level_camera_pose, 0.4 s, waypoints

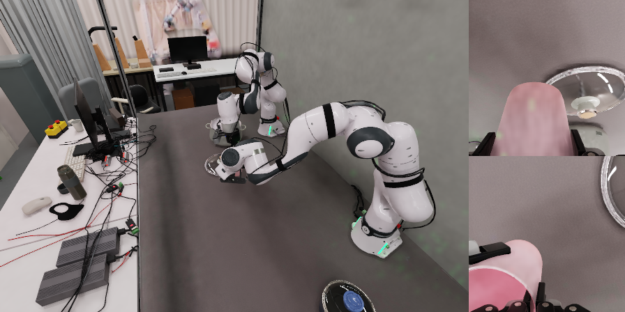R 14 730 926, 17 98 -12, 8 10 99, 7. L 9 750 891, 7 71 70, -100 0 9, 71. Camera 950, 0 61 79, 100 0 0
R504683481517598488508510599007 L502687473507571570400500509071

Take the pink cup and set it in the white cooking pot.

R504682482516598488509510599000 L502687473507571570400500509031
